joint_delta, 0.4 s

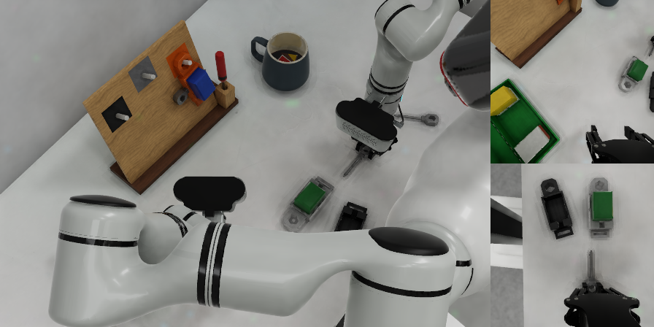R joints 41 94 30 92 52 -70 -203, 228 -160 17, 0 0 -100, 100 5 0, 20. L joints -66 -68 12 -102 -70 14 152, 236 163 54, 1 -27 -96, -79 -59 16, 56. Camera -31 463 1079, 33 -37 -87, -75 -66 0

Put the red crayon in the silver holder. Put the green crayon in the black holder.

R500503499501498496505514 L548545428457624633287499
